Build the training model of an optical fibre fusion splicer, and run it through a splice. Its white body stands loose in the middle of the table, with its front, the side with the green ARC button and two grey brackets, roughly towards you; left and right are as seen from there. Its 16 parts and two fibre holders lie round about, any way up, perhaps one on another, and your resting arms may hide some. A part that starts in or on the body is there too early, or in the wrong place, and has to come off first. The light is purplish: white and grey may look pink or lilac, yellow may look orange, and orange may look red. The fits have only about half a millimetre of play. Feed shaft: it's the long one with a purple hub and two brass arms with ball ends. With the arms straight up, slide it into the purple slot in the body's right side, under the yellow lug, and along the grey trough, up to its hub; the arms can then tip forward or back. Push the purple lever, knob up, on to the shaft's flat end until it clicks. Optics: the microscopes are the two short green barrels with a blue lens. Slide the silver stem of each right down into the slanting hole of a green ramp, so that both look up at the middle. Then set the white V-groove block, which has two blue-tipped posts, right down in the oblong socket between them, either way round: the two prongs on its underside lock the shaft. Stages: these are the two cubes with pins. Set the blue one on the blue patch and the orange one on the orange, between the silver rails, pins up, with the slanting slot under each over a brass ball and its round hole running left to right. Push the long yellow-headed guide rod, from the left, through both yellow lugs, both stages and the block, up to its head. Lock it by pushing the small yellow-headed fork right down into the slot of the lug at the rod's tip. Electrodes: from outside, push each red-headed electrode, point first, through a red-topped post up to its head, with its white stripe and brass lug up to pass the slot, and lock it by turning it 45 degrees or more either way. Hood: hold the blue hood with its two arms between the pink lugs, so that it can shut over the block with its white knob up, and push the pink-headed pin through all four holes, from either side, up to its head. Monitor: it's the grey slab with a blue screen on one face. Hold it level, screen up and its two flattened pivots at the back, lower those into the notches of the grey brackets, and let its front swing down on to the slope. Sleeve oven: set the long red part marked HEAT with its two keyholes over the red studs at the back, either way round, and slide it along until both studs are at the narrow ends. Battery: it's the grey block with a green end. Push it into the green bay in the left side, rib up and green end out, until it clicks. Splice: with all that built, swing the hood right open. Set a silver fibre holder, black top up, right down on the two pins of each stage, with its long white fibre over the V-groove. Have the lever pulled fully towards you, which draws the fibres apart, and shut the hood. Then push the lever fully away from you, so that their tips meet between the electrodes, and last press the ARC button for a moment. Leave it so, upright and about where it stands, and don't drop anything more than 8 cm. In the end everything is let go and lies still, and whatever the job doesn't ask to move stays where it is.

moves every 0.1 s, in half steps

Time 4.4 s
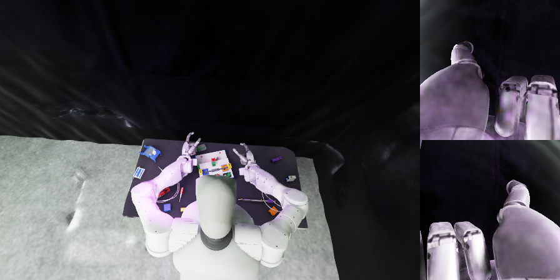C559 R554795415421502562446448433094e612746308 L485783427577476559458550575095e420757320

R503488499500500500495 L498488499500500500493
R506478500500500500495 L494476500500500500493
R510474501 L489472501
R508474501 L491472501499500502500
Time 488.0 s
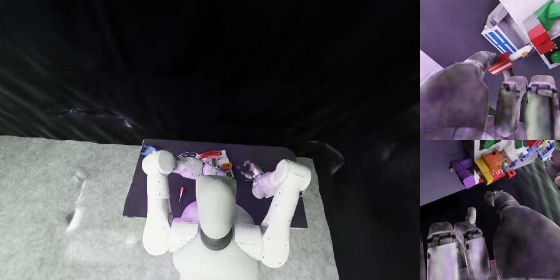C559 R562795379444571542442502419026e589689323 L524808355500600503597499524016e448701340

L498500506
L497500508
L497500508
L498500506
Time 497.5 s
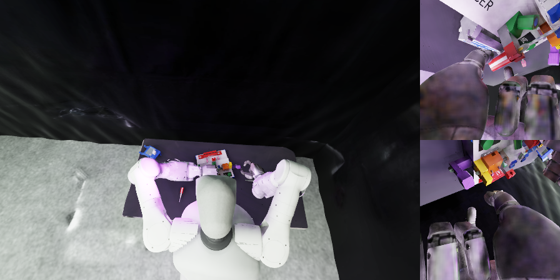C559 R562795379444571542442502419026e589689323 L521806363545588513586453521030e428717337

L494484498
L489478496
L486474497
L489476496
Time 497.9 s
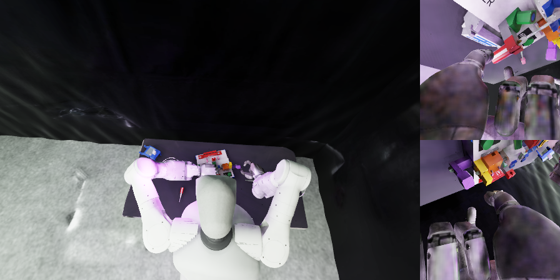C559 R562795379444571542442502419026e589689323 L518802363545588513586453521030e425714336

L496488499
hold
hold
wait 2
L489500496499502502500
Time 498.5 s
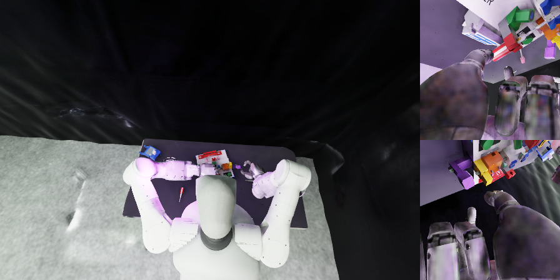C559 R562795379444571542442502419026e589689323 L518801362544589513586454521030e424713335

L477500494498504506500
L472498495500506506500
L474498495500506506500
L473498497500504506500
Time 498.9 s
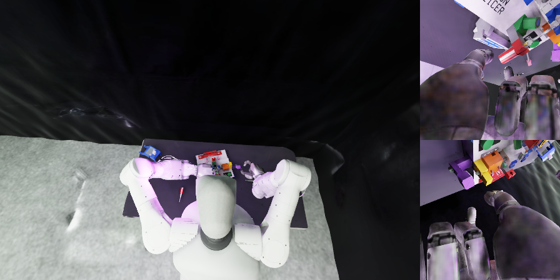C559 R562795379444571542442502419026e589689323 L513801361541591511589458517030e422711334

L472500497500504506500
L474500495500506506500
L474500495500506506500
L474502495500504506500
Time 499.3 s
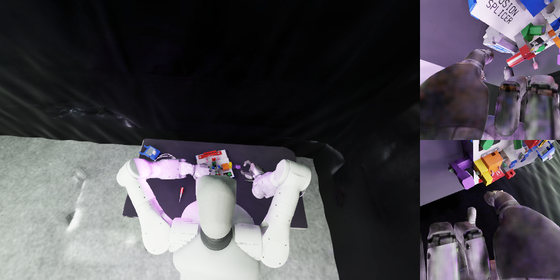C559 R562795379444571542442502419026e589689323 L507801360537593509591462514030e419709332

L474504495500504506500
L472504495500506506500
L472502495498506506500
L474502495498506506500
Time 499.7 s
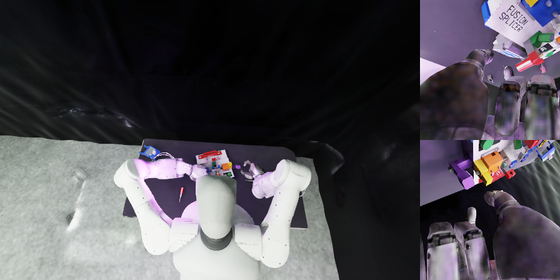C559 R562795379444571542442502419026e589689323 L500802359532595506594467510030e417707330

L476504496500504506500
L474504495501504504500
L474506495501506504500
L474506495500506506500
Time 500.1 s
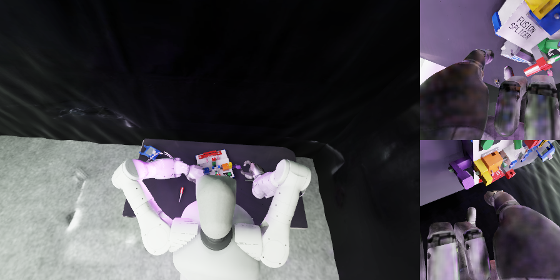C559 R562795379444571542442502419026e589689323 L495803357528596505596472507030e416706329

L474506495500504506500
L473506497500504506500
L474506495500506506500
L474506495500506506500
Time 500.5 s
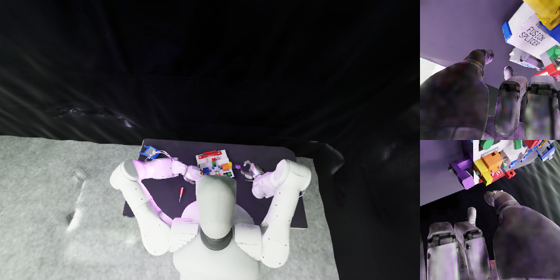C559 R562795379444571542442502419026e589689323 L489805356523597504597476503030e415705328

L474506495500504506500
L476508496500504506500
L474508495500506506500e508488503
L474508495501506504500e509486503
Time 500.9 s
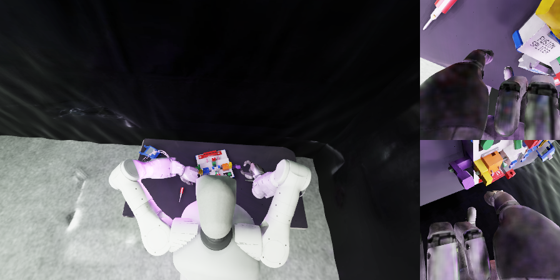C559 R562795379444571542442502419026e589689323 L483807355519598503598481499030e415704328

L476508496501506504500
L476508496500504506500
L476508496498504506500
L476510496498506506500
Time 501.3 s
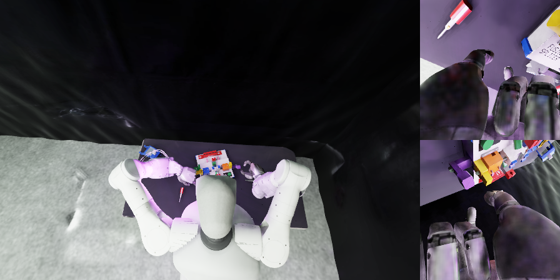C559 R562795379444571542442502419026e589689323 L478808354515599501599485496030e415703328

L477512494500506506500
L477512494500504506500
L476510496500504506500e513490506
L474510495501506504500e516488508
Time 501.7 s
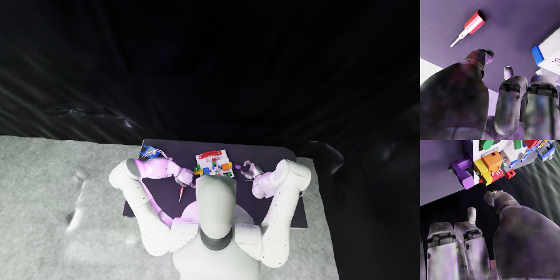C559 R562795379444571542442502419026e589689323 L472811353510599501599490492030e416702328

L478510497501506504500
L480510497501504504500
L486506497
L489506496499502504500
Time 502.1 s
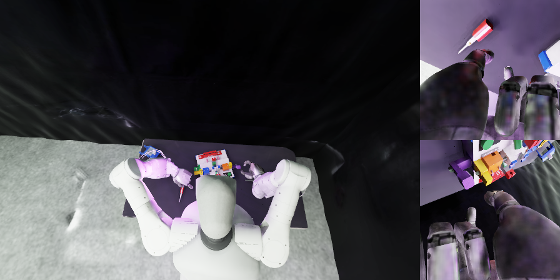C559 R562795379444571542442502419026e589689323 L469813353507600501599493489030e417701329

L487510495e513496506
L486510497499504504500
L488506498
L491506497499502502500
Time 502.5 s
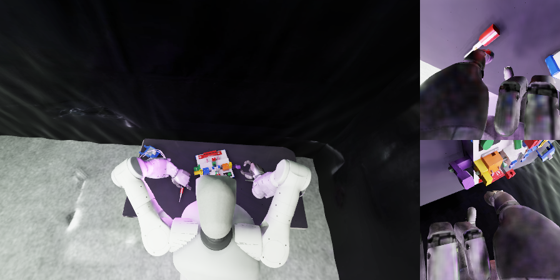C559 R562795379444571542442502419026e589689323 L466814352505600500599495487030e419701329

L490506499
L490506499501502503500
L491506497
L492504497499502502500e511496506
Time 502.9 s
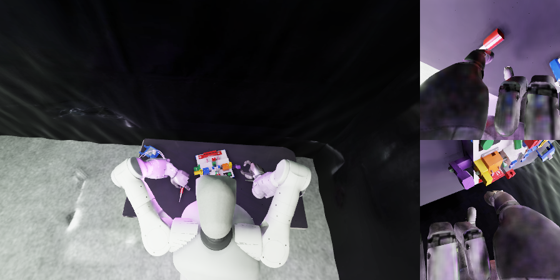C559 R562795379444571542442502419026e589689323 L464816352503600500599497486030e418701329

L494504498e515496507
L496504501
L494504500499502502500
L494504500
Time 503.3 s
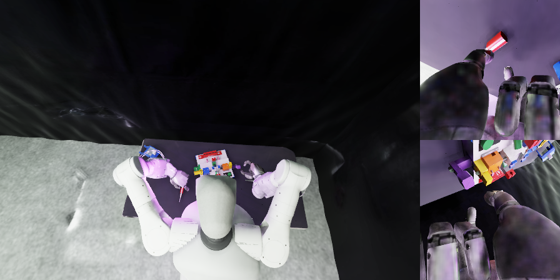C559 R562795379444571542442502419026e589689323 L462817351502600499599498485030e420701330

L494504498
L494504498501502503500
L494502498
L494502498
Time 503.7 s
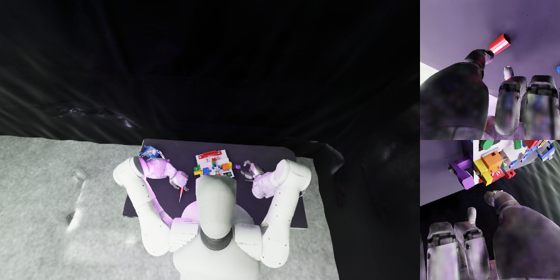C559 R562795379444571542442502419026e589689323 L461818351500600500599500484030e420701331

L494504500
L494504500499502502500
Le509498505
hold
